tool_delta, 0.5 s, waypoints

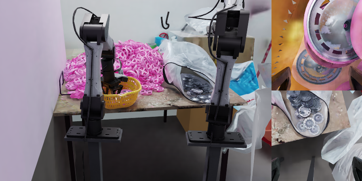R 369 247 1122, 4 90 44, 100 -1 -8, 98. L -119 529 1210, 7 99 8, 70 0 -71, 76. Camera 554, 0 38 92, 100 -1 0

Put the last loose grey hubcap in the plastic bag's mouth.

R500500500500500500501 L498500508500499500501
